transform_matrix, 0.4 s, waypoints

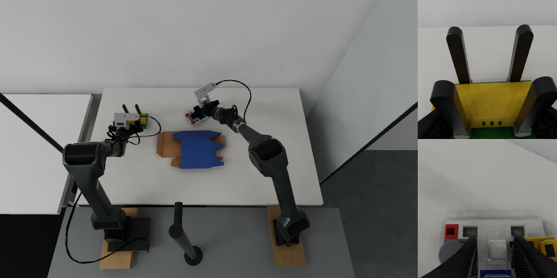R 520 34 61, 55 41 -73, 59 -81 0, 33. L 441 335 68, 88 0 -48, 1 -100 1, 68. Camera -160 -27 1014, 48 1 -88, 3 -100 0
right matrix: 0.588 0.589 0.554 0.520 0.427 -0.808 0.405 0.034 0.687 -0.002 -0.727 0.061; gripper: 0.033
left matrix: 0.475 0.005 0.880 0.441 0.008 -1.000 0.001 0.335 0.880 0.007 -0.475 0.068; gripper: 0.068

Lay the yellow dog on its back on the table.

right matrix: 0.588 0.588 0.555 0.521 0.427 -0.809 0.405 0.034 0.687 -0.001 -0.726 0.060; gripper: 0.000
left matrix: 0.466 0.004 0.885 0.442 0.007 -1.000 0.001 0.335 0.885 0.005 -0.466 0.069; gripper: 0.089
